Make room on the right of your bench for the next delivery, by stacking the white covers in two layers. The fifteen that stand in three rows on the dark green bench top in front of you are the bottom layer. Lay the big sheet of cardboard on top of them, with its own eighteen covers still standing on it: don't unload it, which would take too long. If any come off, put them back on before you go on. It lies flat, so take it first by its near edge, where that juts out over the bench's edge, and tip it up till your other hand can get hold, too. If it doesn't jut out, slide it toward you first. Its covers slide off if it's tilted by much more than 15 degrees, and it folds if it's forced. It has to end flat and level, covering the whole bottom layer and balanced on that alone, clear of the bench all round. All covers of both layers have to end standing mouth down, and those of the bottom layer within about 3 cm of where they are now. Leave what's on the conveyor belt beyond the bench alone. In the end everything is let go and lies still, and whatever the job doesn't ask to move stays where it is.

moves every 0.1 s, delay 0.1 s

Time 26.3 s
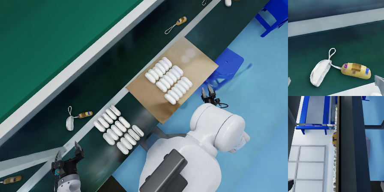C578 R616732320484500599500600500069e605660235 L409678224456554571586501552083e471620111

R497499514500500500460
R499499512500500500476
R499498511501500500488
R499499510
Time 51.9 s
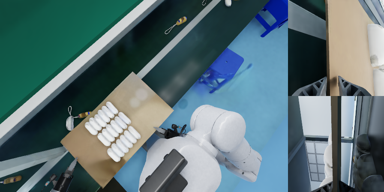C578 R519714246409492542494600506003e606648212 L407712202524545586542415532011e439624134

R497504496 L497507498
R498505497500499500497 L498509499
R498506497 L498510499
R498506497 L498508499
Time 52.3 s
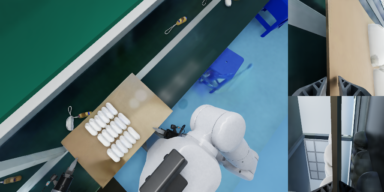C578 R518716245409492541494600506003e604650212 L406716201525545586542415533011e439628136

R498504497 L498505499
R498503498499499500497 L498505499
R499504498499499499497 L499506500
R499505498499499498497 L500507500
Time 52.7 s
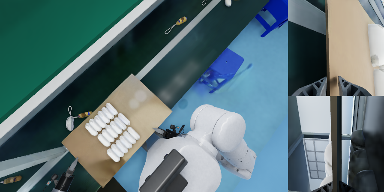C578 R517718245409493540495600505003e604651213 L405718201524545586542415533011e439630137

R500504498 L500506500
R500503498499500499497 L500505500
R500504498 L500505500
R500504498498500499497 L500504500
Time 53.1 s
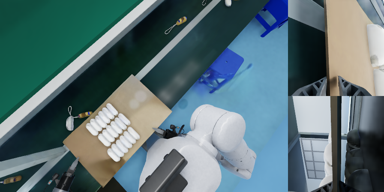C578 R518720245409495540497600504003e604651213 L406720201524545586542415533011e439632139

R499503499 L499504500
L499503500
R499502499499500499497 L500503500
R499503499 L500504500
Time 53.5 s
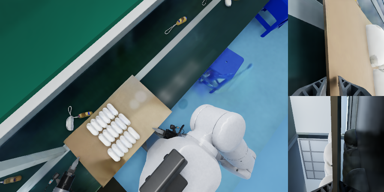C578 R517721245409497540498600502003e603651213 L405721201524545586542415533011e439634140

R500502499499500499497 L500504500
R500503499 L500505500
R500503499499500499497 L500505500
R499504499498500498497 L500505500
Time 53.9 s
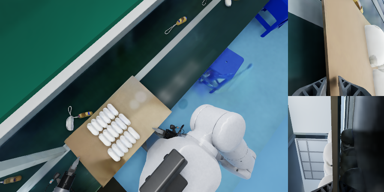C578 R517722245408498540499600502003e604651213 L405722201524545586542415533011e439635140

R499503499 L500504500
L500503499
L501502499
hold
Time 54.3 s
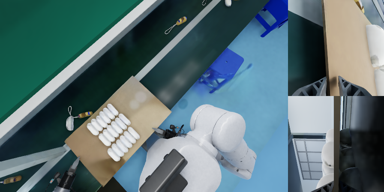C578 R517722245408500540500600500003e604651213 L405723201524545586542415532011e439636141

hold
R500501499500500500524 L500501499499500501517
R500501499500500500524 L500501500499500501517
R501502500500500499517 L499500499500500500511
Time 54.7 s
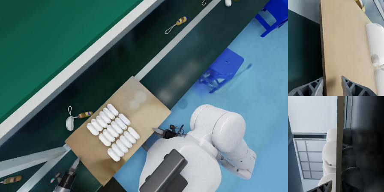C578 R517722245408499540499600501023e604651213 L406723201525545586542415532026e439636141

R502502500 L498500498
hold
hold
hold
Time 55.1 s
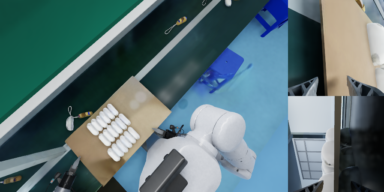C578 R517722244408500540500600500026e604651213 L406724201524545586542415533028e439636141

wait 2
R506500498 L498497495
R511500496 L497494490
R514501494 L496494486
R511502495 L497496489
R511502495 L498497489
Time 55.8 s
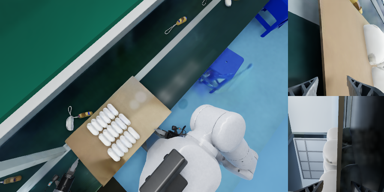C578 R521722243408500540500600501026e605649213 L404721198524545586543415532028e439635140

R513501495 L498495487
R515501494 L497495485
R514501495 L497496486
R512493496 L498491488
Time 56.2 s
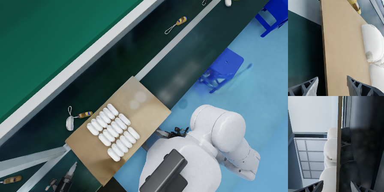C578 R526722241408500540500600501026e606648212 L403719193524545586542415532028e439633139

R510485496 L498486488
R507474497 L498477489
R505467498 L498472492
R503466498 L498473494
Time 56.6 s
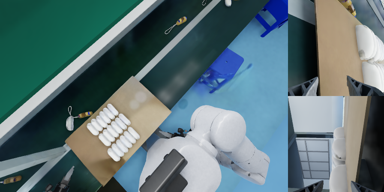C578 R529715240408500540500600500026e610641211 L402712189524545586542415532028e439628136

R502469498 L499475497
R502482499e510485503 L500485499
R502494500e505496504 L500495500
R500500499 L500500501
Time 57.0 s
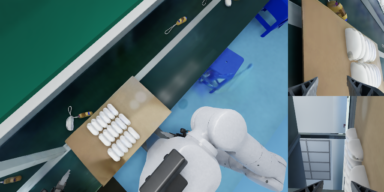C578 R530705239408500540501600501026e615633210 L402704188524545586542416533028e440620132

hold
hold
hold
hold
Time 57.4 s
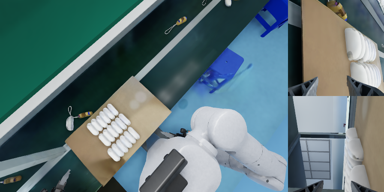C578 R530705239408500540500600501026e615633210 L402704188524545586542415533028e440620132

hold
hold
hold
hold
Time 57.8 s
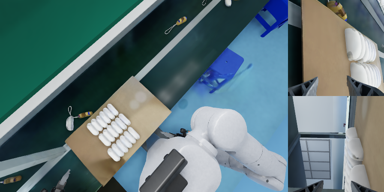C578 R529705239408500540500600501026e615633210 L402704188524545586542415533028e440620132

hold
hold
hold
hold
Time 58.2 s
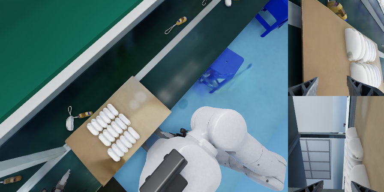C578 R529705239408500540500600500026e615633210 L402704188524545586542415533028e440620132

done
